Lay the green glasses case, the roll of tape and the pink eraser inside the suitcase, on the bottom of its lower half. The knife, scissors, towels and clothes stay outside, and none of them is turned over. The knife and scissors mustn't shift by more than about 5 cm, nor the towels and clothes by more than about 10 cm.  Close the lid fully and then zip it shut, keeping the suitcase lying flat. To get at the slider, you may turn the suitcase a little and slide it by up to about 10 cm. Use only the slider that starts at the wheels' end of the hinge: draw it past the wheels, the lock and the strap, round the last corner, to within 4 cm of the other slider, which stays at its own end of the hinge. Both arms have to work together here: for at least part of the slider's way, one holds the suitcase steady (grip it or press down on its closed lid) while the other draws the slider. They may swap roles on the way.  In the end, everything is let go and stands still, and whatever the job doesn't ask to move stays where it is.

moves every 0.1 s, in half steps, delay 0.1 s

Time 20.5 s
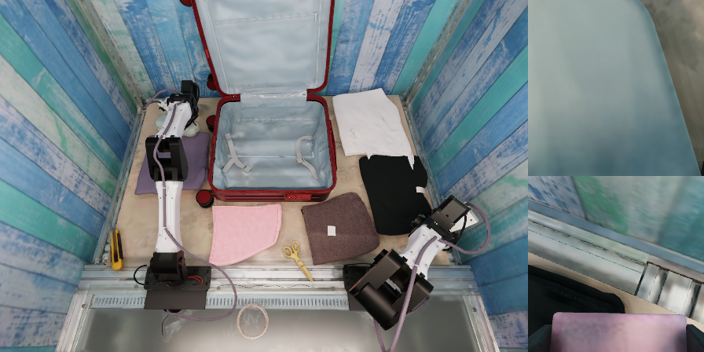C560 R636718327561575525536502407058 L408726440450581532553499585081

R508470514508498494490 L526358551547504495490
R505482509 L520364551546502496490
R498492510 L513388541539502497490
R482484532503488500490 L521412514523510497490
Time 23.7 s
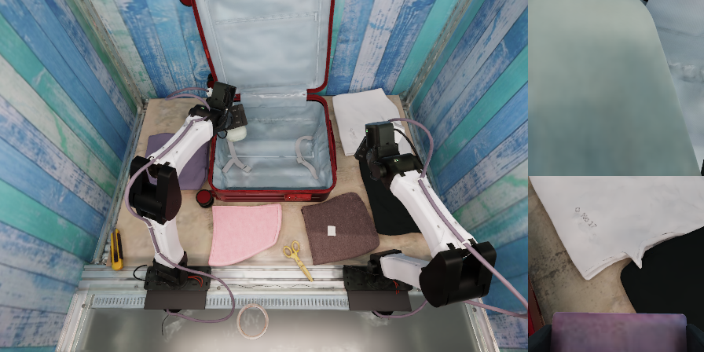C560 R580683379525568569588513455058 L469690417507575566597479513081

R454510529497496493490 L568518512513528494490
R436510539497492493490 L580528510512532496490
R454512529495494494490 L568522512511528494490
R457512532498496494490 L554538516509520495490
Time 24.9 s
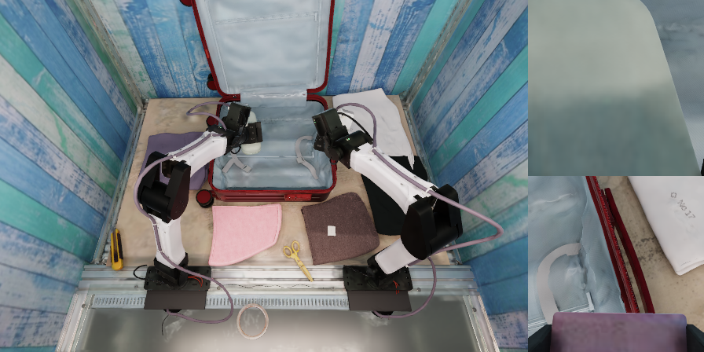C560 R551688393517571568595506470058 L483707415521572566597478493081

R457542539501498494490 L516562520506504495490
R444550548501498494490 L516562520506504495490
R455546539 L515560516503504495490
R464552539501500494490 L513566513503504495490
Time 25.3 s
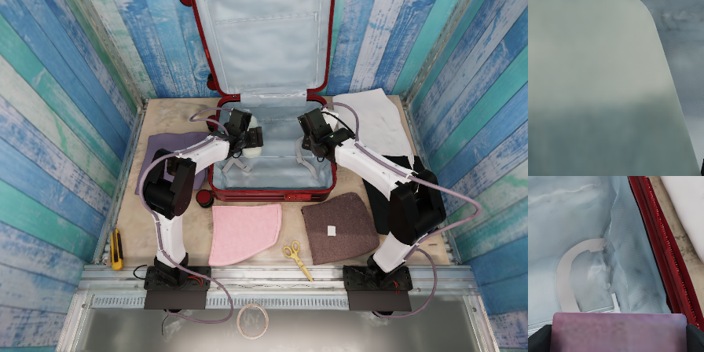C560 R542694397516572568596504473058 L484713416521572566597478492081

R469558541501500494490 L512568511503504495490
R465570549499500493490 L512574511503504495490
R472562538499500493490 L512564511
R481570531499500493490 L510548510
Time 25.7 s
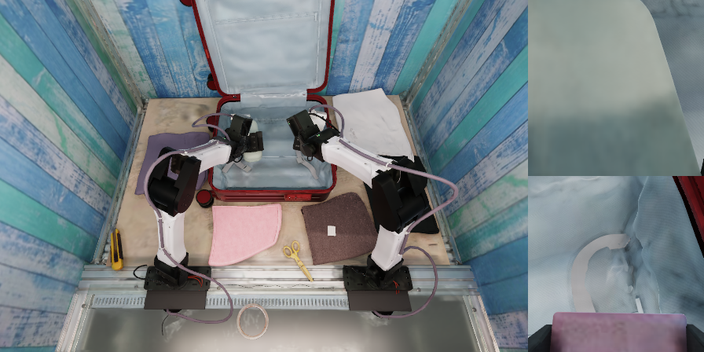C560 R536702402516573566597502475058 L484720416522572566597478492081

R487574528501500494490 L510532512505504496490
R487584528 L509526511505504496490
R493592521499500493490 L509528508
R499586511499502493490 L508530507
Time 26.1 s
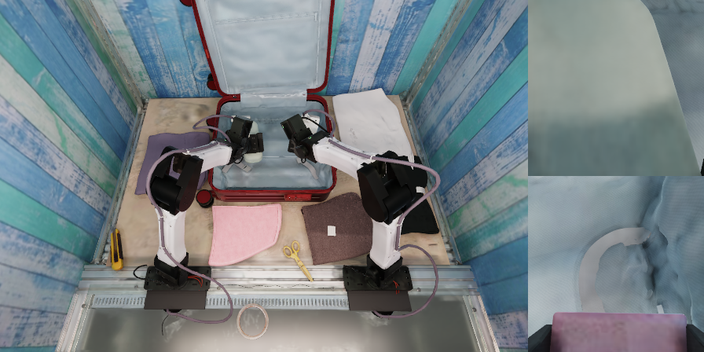C560 R533711406516574566597502475058 L484721416522571567597477492081

R505580503499500493490 L507530505
R509568495497502493490 L504518505
R512570493497502493490 L503508503
R512566493497502493490 L497508500
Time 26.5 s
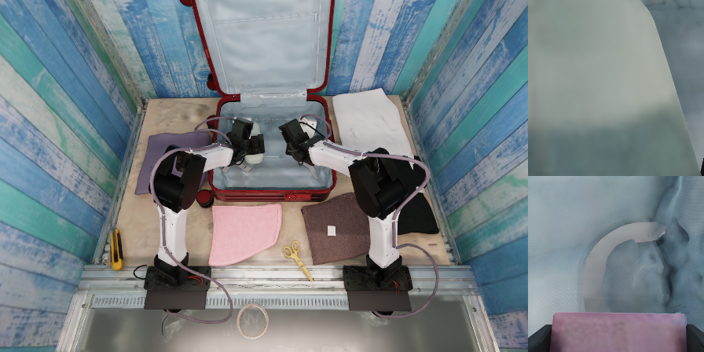C560 R532716408515573567597503476058 L486724417524570567597476490081

R515568490495502491490 L496508498
R516570487494502489490 L496508498
R516568487494502489490 L495508497
R516566487495502491490 L495508497
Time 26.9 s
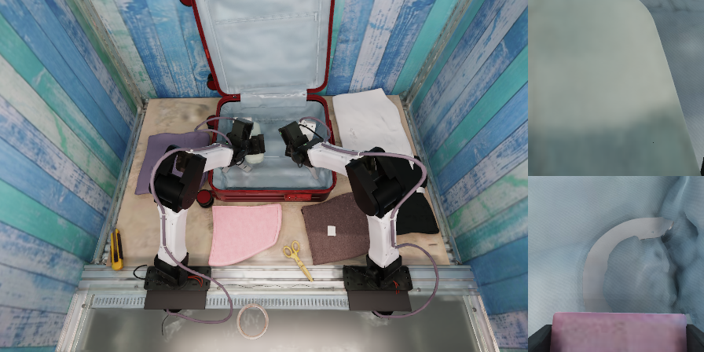C560 R532720408515572567597503476058 L486724417525569568596476489081

R516566487495502491490 L495508497
R517562486495502491490 L496508498
R516556487494502489490 L497508497
R517552486492502491490 L497508497
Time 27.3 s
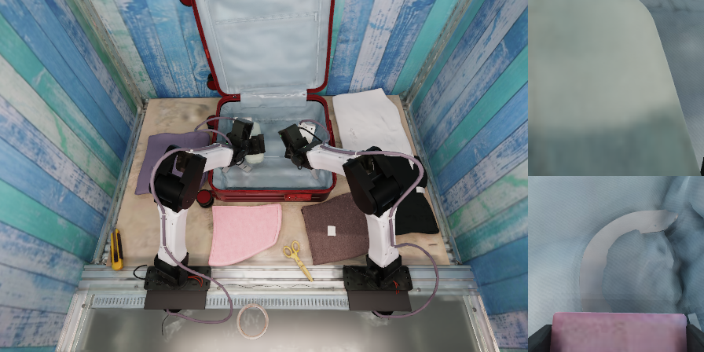C560 R532722409515572568597503476058 L486724417525569568596476489081

R517548486492502491490 L497506497
R517546486494502489490 L497506497
R517546486495502491490 L497506497
R516542487494500492490 L499506496
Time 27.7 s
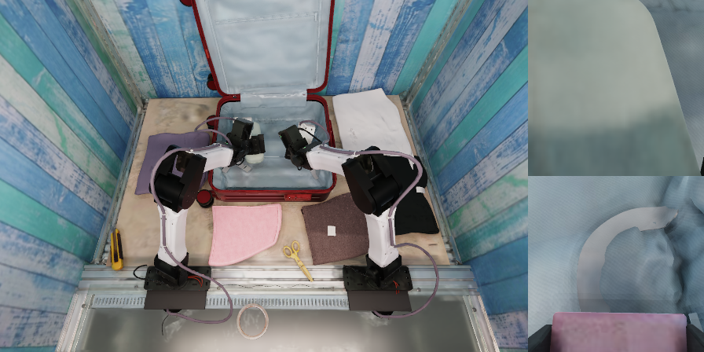C560 R532724408515572567597502475058 L486724417525569568596476489081

R511528491495500494490 L499506496
R504508499 L499506496
R504508499 L497506497
R503506497 L497506497
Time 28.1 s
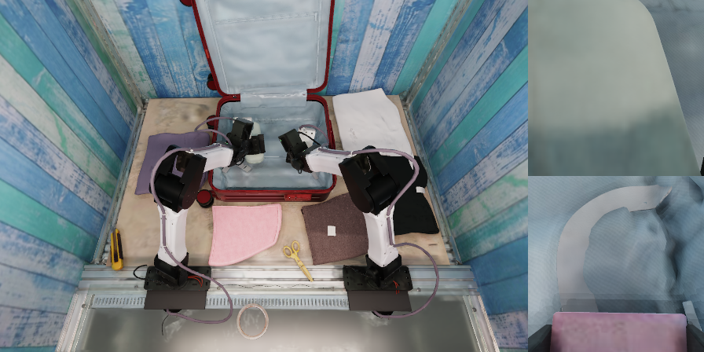C560 R533728407517573566597500475058 L486724417525569568596476489081

R503506497 L497506497
R503506497 L499506496
R503506497 L499506496
R503506497 L497506497
R503506497 L497506497
R503506497 L497506497
R503506497 L499504496
R503506497 L497506497
R503506497 L497504497
R502506496 L497504497
R502506496 L499504496
R500506497 L500504497
R502506496
R502506496
R502506496
R502506496499500498519 L499502498498500501514
R502506496499500498519 L499502498498500501511
R503504497499500498514 L499502498498500501510
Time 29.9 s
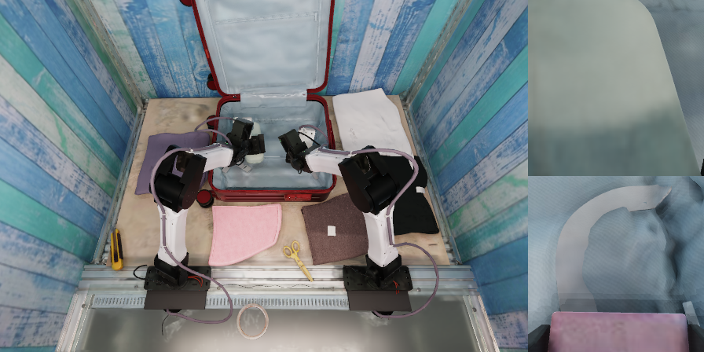C560 R533728407518573566597499474068 L486725417525570567597476489085

R499504496 L501490504
R499504496 L502490506
R496504495 L501490504
R499464496 L494454505
R499426496 L484416505
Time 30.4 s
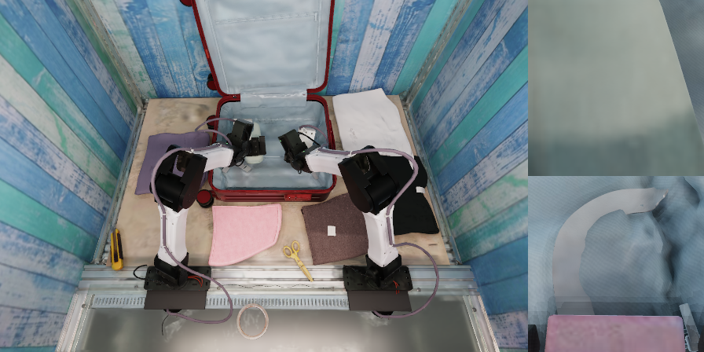C560 R534728407519572566597499474075 L486726416524571566597477489090

R498388510504496499500 L491386489502502499500
R495350522513494500500 L496362473503506500500
R490356529517496505500 L503362487512506496500
R485342545529496507500 L521364481517512496500
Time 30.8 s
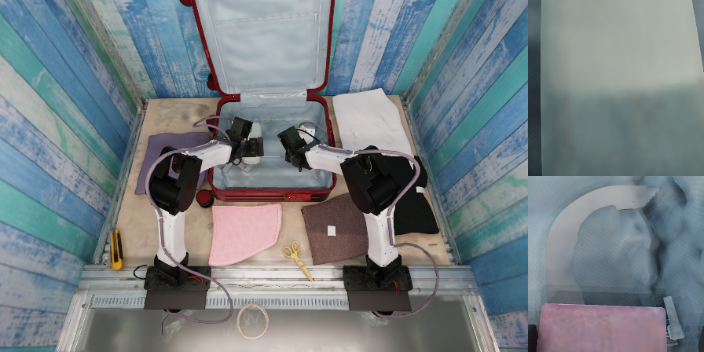C560 R534724406521575563597492477075 L483722411521578559598481490090

R488340556536496507500 L532382464514516499500
R492362547533498506500 L532402469514514499500
R495346558539498504500 L539400459514516499500
R499356552538500508500 L526412479517510496500
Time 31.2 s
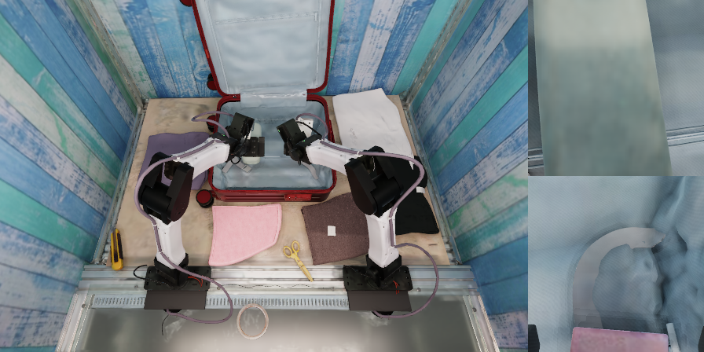C560 R533717409520572566598491481075 L485715405522580556598484485090

R498362548537502511500 L517420492518506493500
R498370542536504512500 L511426501518504493500
R499348552541502513500 L515424477516508497500
R499350552541504513500 L518422481517508496500
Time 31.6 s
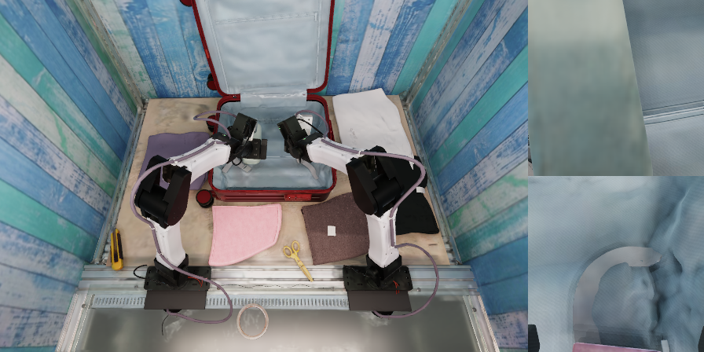C560 R533715411520570569598489483075 L486713401522581554597486481090

R496352549540504514500 L517420489518506493500
R497360541538506516500 L511426504519502492500
R499342550543504515500 L513426482517506496500
R499346550543504515500 L514424486517506496500
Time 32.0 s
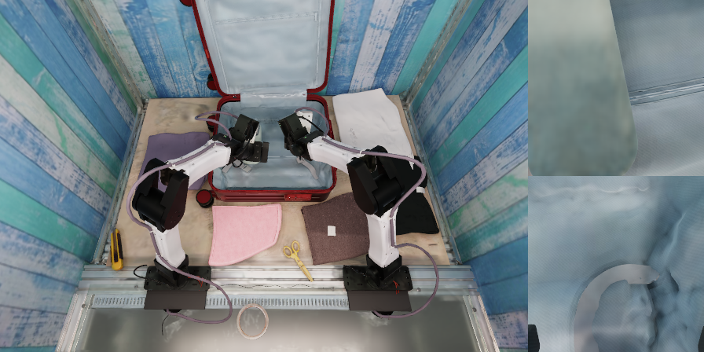C560 R533712414520567571598488484075 L487711397523582552597487478090

R499348547541504516500 L515424490519506495500
R499360540537504517500 L509428505519502492500
R500340548543502515500 L512426483517506496500
R499342547543504515500 L513424484519506495500
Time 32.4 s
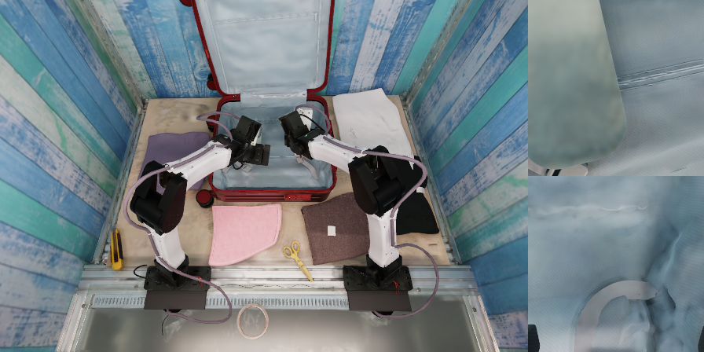C560 R533709416520565573598488485075 L488710394523584550596489475090

R499346544542504517500 L514424489519506495500
R500356536538504518500 L510430502519502492500
R501362533537504517500 L506438508519500492500
R506338546543502515488 L512432480517506496496
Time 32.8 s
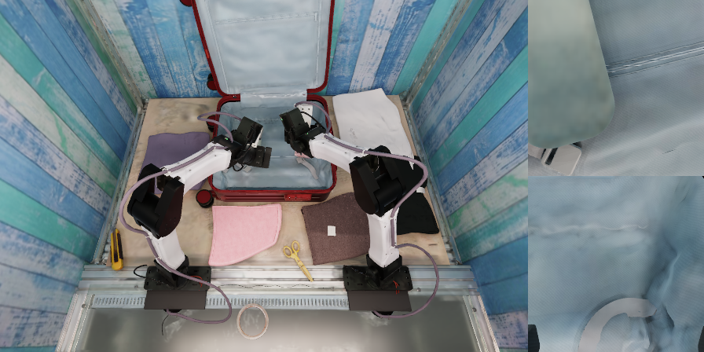C560 R533706418519562576598488485075 L489708390523584549596490473090

R505340545541504516488 L512430480517506496500
R504344540542504517494 L512436486516506495500
R501354533538504518500 L506452501513502494500
R504338540544502516500 L505460478507506499500
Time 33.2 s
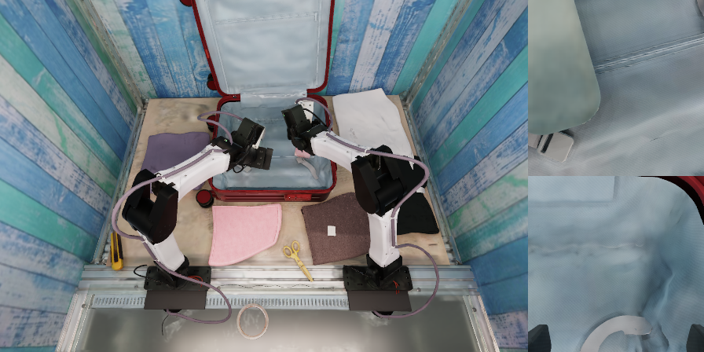C560 R534703421519559578598488486064 L491704387525583551595491469087

R506342539541502516500 L505462478507506499500
R506344536541504516500 L506460482509504498500
R503352529538504518500 L503460495512502496500
R499358524537504517500 L501462502512500496500
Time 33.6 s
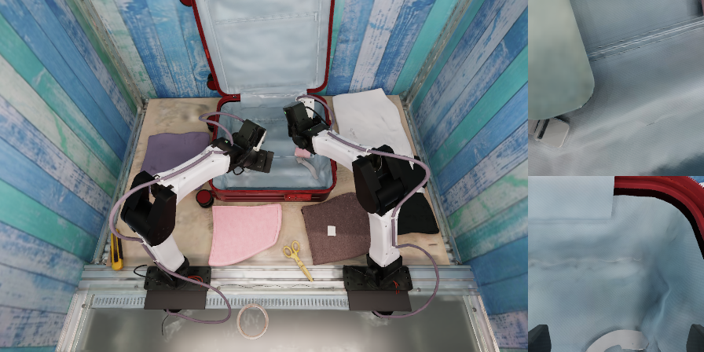C560 R534700423518557580598488486064 L491704384524584549594492467087

R504334537544502516500 L507456474509506498500
R504334537544502516500 L508454475510506497500
R507348531539502517500 L508460481510506497500
R508376519531504513500 L502472493507502497500
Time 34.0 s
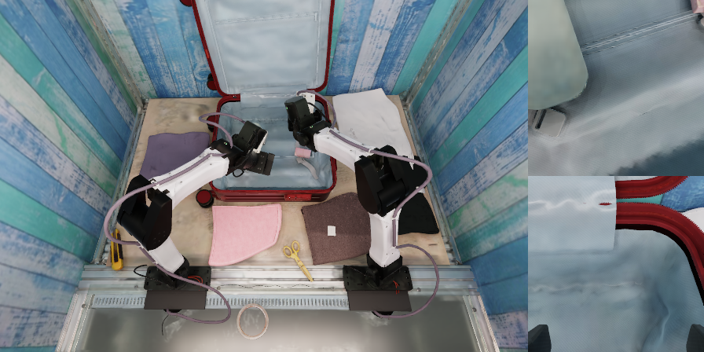C560 R534693426517551584599491486064 L492701381525583549593493464087

R513374528533500509490 L502482470503508503490
R518356542540498509490 L506478441499514508490
R517362537539498510494 L509474447501514504495
R517352540543496509500 L508470440502516506500
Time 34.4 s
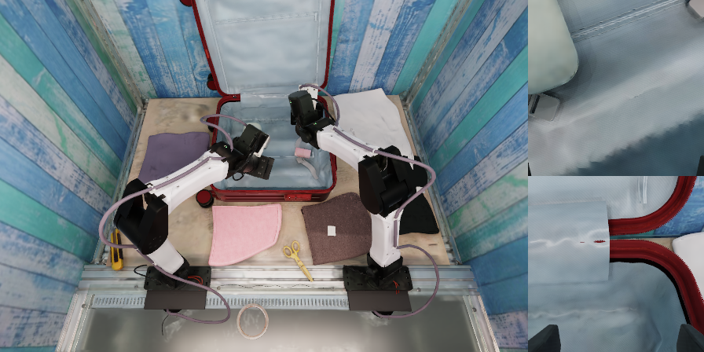C560 R536687429517545587599491486055 L493700375525585547591495460078

R505368529536494510500 L499478460501510504500
R508354535542492507489 L499484442499514508490
R514342543546490509489 L500484430498518510490
R509358534542490510494 L499484444499514506494
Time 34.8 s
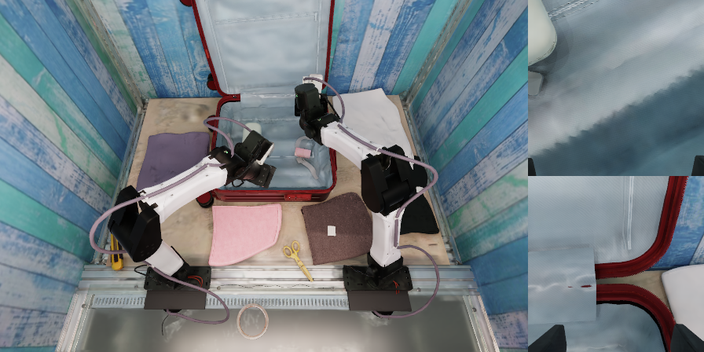C560 R539679434518537591598490485047 L494698367525587543588498453071

R512354537543488509500 L500482439499516506500
R500374526538488508500 L496486460501510504500
R503366529541486506500 L499490442498514507489
R508360535545484505500 L499492432498518510489
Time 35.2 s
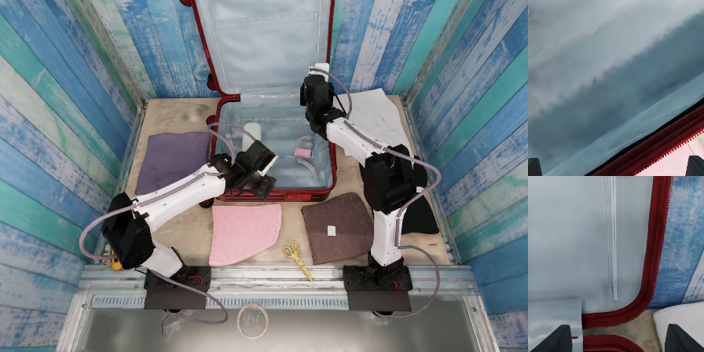C560 R543670439516527595599491486044 L495697357525589539584500445065

R514354540549482504500 L499492416496522511494
R508372532542484505500 L495492437498518507500
R504382530542484505500 L494494438498518507490
R498390532542482502500 L493498431496520508490
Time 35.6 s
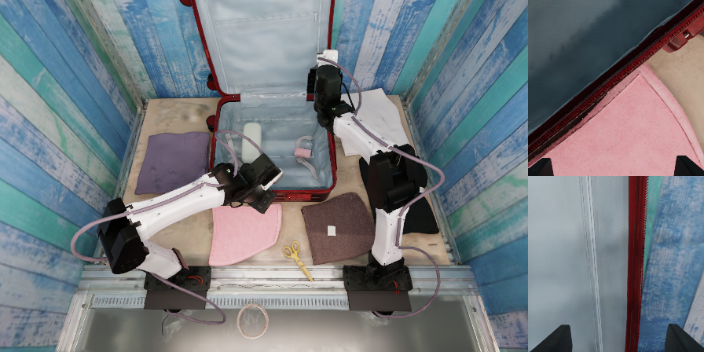C560 R547657444514513598599492487044 L495697346524591533577503436054

R502388537546480499500 L498502414496526511495
R506384536548480500500 L497502410494528512491
R505378532553480499500 L494506413494526512492
R499376524553480499500 L493508418493524511500
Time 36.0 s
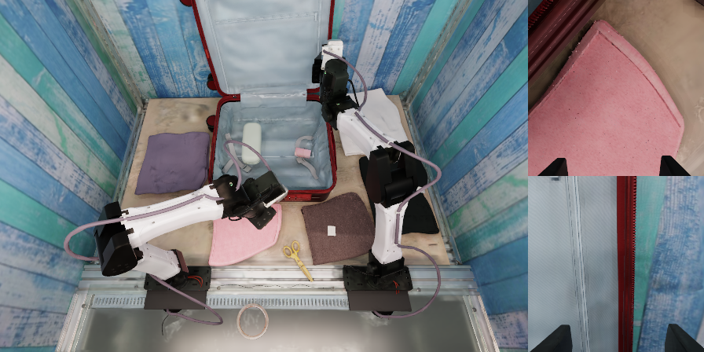C560 R550650450510499600599491490044 L496699332523594526566505425041

R492394512543482499500 L490510418493526511500
R487414500531484501500 L491510415493526511500
R485428491524486501500 L492510417492524509500
R485436491520488502500 L492512417491524508500
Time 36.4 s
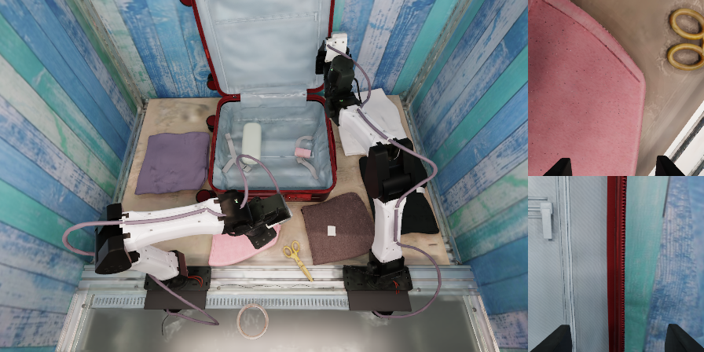C560 R551643454506487599599491493044 L496701319520596520552507415039

R488440492520490502500 L489514416491524508500
R489440493518490503500 L489514416491522508500
R492448493515492503500 L487514413488524507500
R496466495511494501500 L485516412488524507500
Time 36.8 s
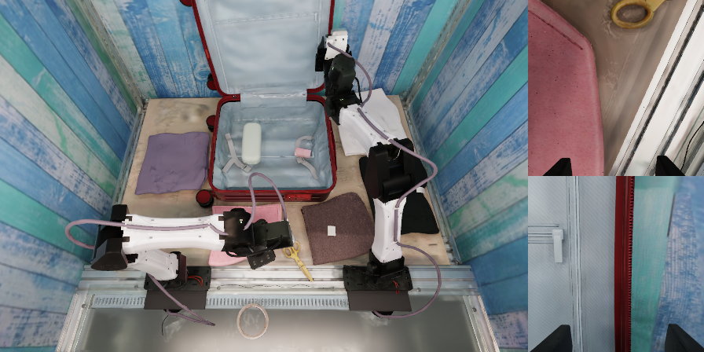C560 R550639453503482598600492496044 L496704306517597515536508407039

R499488498 L484520416488522510500
L479520414488522510500
L476522416489520512500
R500506500 L474526420487520513500
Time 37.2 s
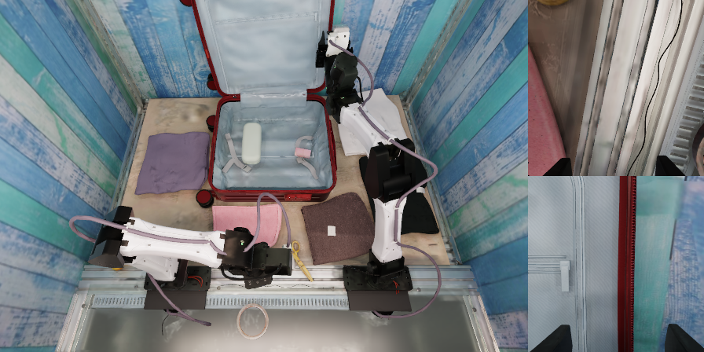C560 R549635453501478598600492498044 L494707293515598510519506402039

R500506500 L480522444489512512500
R503506500 L481522454492508512500
R503506500 L482520458493506511500
R500506500 L481520457493508511500
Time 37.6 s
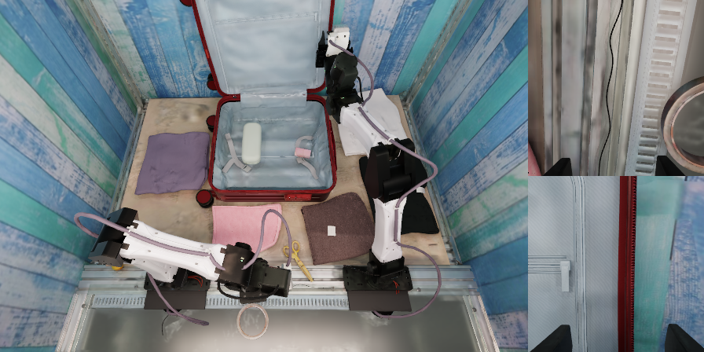C560 R549635453500478598600492498044 L492709284513599506508505400039

R500506500 L481518461493506511500
R500506500 L485516468492504509500
R500506500 L485516471493502508500
R500506500 L487514474493502508500
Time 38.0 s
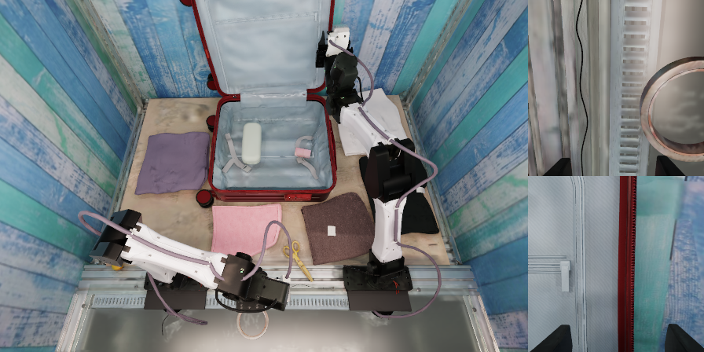C560 R549635453500478598600492498044 L490710279510599504502504400039

R501504502 L489514473493502508500
R500506500 L490514475495500507500
R500504500 L491512476495500507500
R500504500 L492510481494498505500
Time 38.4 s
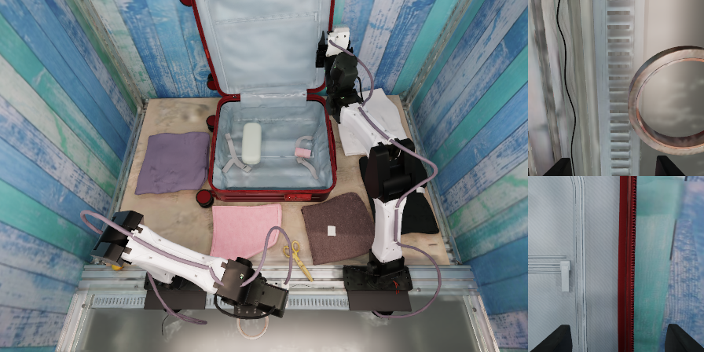C560 R549635453500478598600492498044 L488711276509600503498503400039

R501504502 L494510487494496505500
R501504502 L497508490495496504500
R502504499 L497508490495496504500
R501504502 L497508490495496504500
R501504502 L497508490495496504500
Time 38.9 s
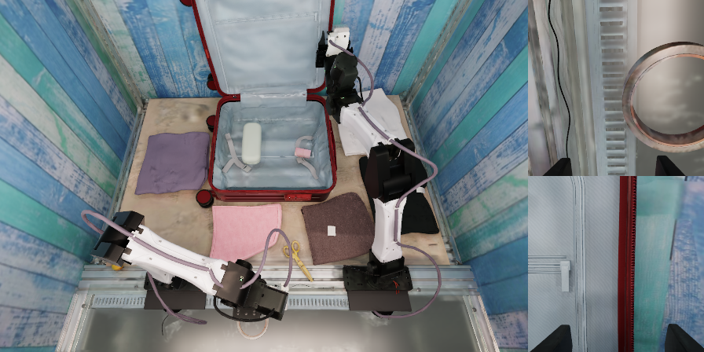C560 R549635453500478598600492498044 L488712275508600502498503400039

R500504500 L498506491495496504500
R500504500 L499504493
R500504500 L502502496
R500504500
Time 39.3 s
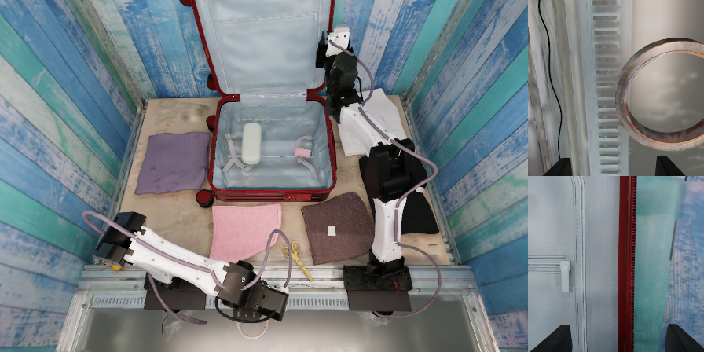C560 R549635453500478598600492498044 L487713275506600501499501400039

R500504500
R500504500
hold
hold
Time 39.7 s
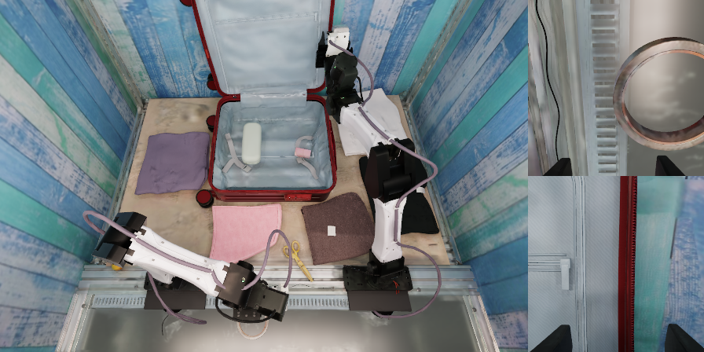C560 R549635453500478598600492498044 L487713274506600500499501400039

hold
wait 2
L497528500500500510500
L492556499502500522500
L492554499501500520500
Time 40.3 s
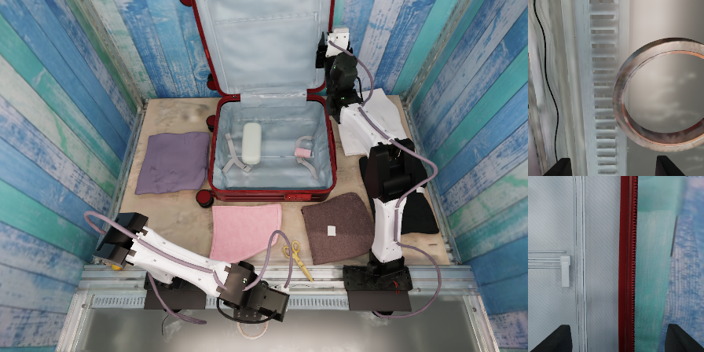C560 R549636453500479598600492498044 L487715274503600501499501400039

L492552499500500516500
L496544498498500510500
L499536498498500507500
L498536501
